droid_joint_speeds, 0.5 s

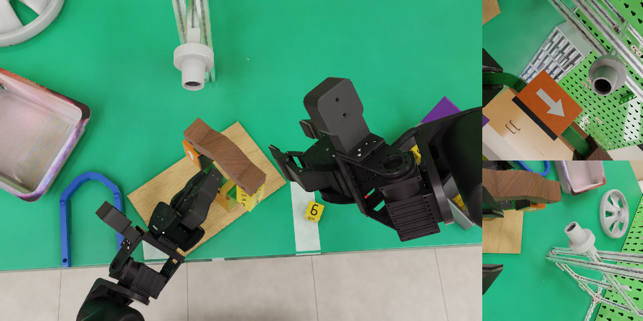R joints -53 -46 40 -121 -117 66 -53, 462 -79 320, 58 45 -68, 62 -79 0, 53. L joints -14 36 -66 -88 85 -35 -16, 478 47 125, 80 -59 13, -49 -50 71, 12. Camera 207 4 978, 33 -1 -94, -4 -100 0

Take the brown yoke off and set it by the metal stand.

[-0.20, 0.32, 0.25, 0.13, -0.14, 0.02, -0.16, 0.50, 0.00, 0.00, 0.00, 0.00, 0.00, 0.00, 0.00, 1.00]
